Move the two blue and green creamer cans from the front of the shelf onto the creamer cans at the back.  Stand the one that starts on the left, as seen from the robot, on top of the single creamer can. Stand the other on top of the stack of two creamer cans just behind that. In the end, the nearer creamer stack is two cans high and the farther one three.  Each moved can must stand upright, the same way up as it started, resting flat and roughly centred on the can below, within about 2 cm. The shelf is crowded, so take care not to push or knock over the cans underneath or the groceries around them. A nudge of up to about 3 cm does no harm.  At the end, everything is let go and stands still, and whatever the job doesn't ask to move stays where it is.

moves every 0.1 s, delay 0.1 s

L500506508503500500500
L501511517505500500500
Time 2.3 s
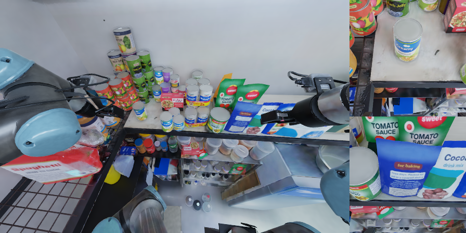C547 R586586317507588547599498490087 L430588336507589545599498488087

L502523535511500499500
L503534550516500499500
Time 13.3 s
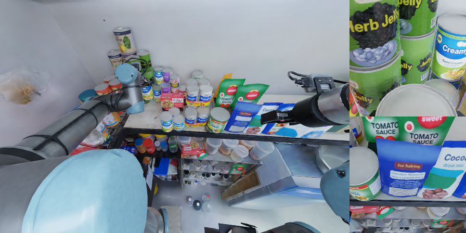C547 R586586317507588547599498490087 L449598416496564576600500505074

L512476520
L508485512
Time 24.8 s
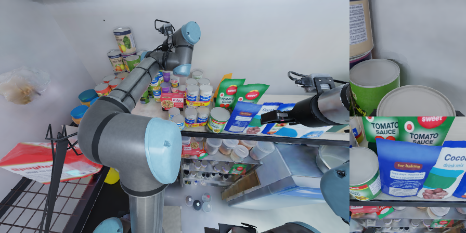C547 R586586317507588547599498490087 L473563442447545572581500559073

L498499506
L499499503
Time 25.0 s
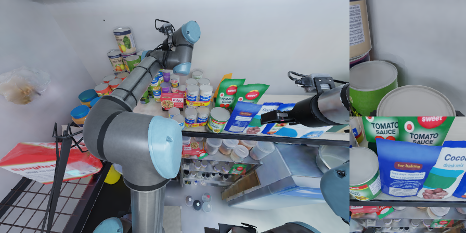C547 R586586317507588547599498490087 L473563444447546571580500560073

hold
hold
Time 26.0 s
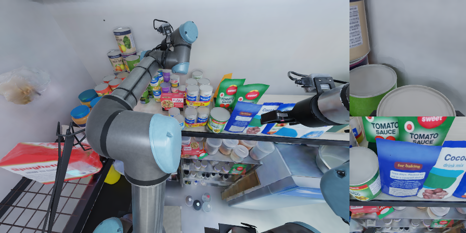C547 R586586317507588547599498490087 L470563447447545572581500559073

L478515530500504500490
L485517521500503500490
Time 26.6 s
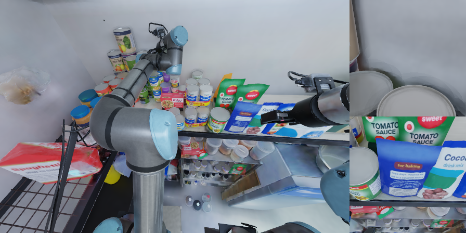C547 R586586317507588547599498490087 L464567456450545574583500556073

L500505500500500500509
L500504500500500500509
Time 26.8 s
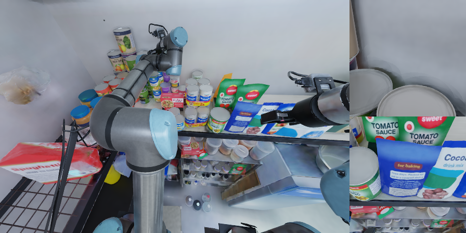C547 R586586317507588547599498490087 L464568456450545574583500556073

L500502500500500500509
L500502500500500500509
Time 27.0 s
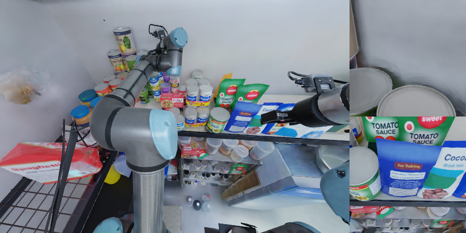C547 R586586317507588547599498490087 L464569456450545574583500556079

L500502500
L500502500
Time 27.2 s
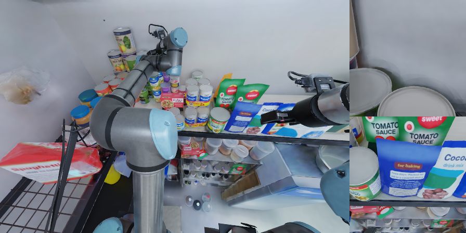C547 R586586317507588547599498490087 L464568456450545574583500556082

L500502500
L500502500
L500502500
L500502500
hold
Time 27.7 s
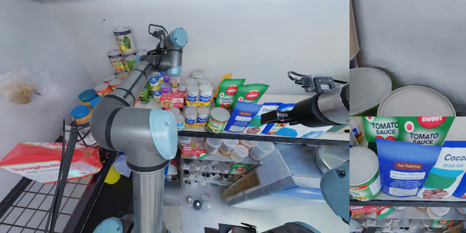C547 R586586317507588547599498490087 L464569456450545574583500556082

hold
hold
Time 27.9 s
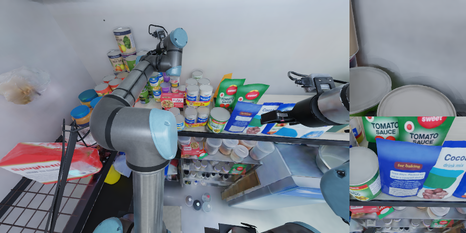C547 R586586317507588547599498490087 L464569456450545574583500556082

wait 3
L505497493
L509496487
L517493475
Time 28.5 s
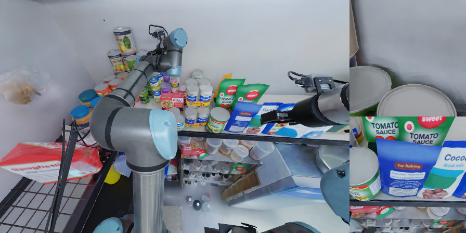C547 R586586317507588547599498490087 L464569456450545574583500556082

L525491465
L534492452498500499500
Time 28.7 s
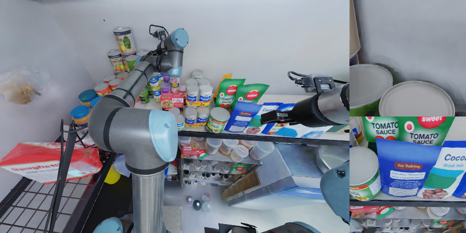C547 R586586317507588547599498490087 L466569453450545574583500556082

L541494441497500498500
L542496439496500497505
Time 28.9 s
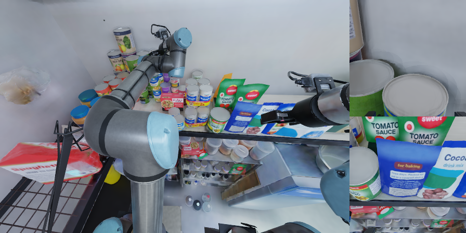C547 R586586317507588547599498490087 L470568447450546574583500556082

L541498440495500496505
L534499450496500497505
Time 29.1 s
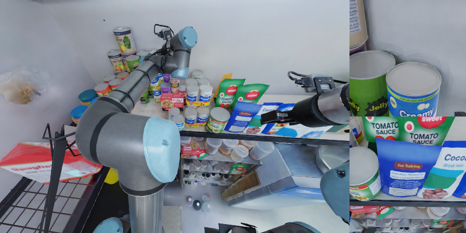C547 R586586317507588547599498490087 L474567441451547573583500556082

L528499459496500497505
L519499472
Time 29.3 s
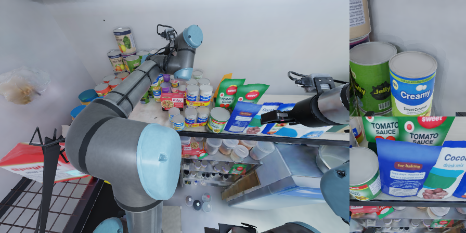C547 R586586317507588547599498490087 L478567434451550572583500556086

L512499483
L507499490
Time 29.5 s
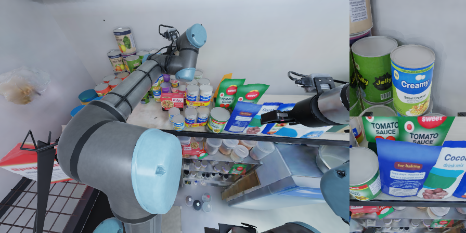C547 R586586317507588547599498490087 L481567431452551571583500556087

L504499495
L502499497
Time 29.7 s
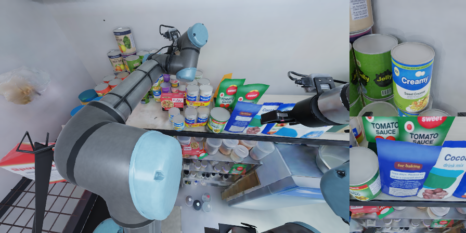C547 R586586317507588547599498490087 L482567429452552571583500556087

L502499498
L501499498
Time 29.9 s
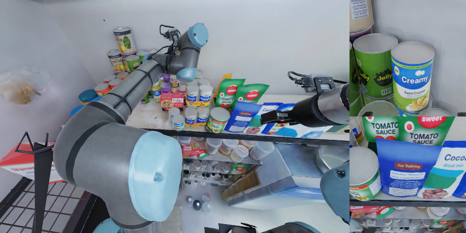C547 R586586317507588547599498490087 L482567429452552571583500556087

L501499499
hold
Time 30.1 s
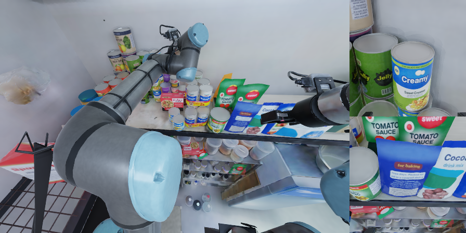C547 R586586317507588547599498490087 L482567429452552571583500556087

hold
hold
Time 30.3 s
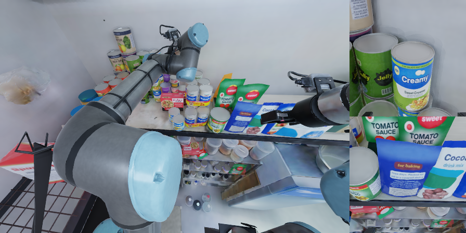C547 R586586317507588547599498490087 L482567429452552571583500556087

hold
hold
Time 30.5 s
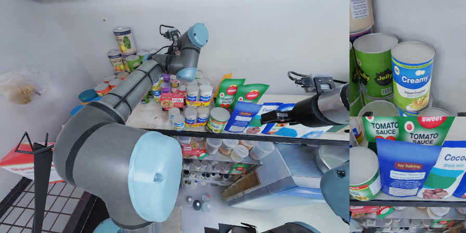C547 R586586317507588547599498490087 L482567429452552571583500556087

hold
hold
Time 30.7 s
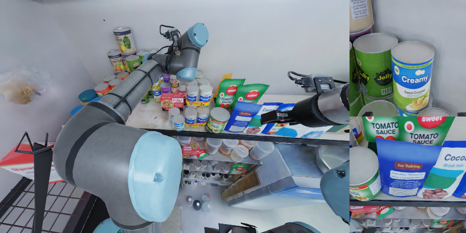C547 R586586317507588547599498490087 L482567429452552571583500556087

hold
hold
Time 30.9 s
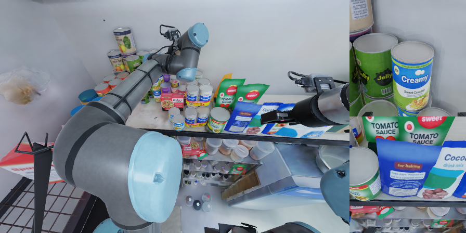C547 R586586317507588547599498490087 L482567429452552571583500556087

hold
hold
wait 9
done
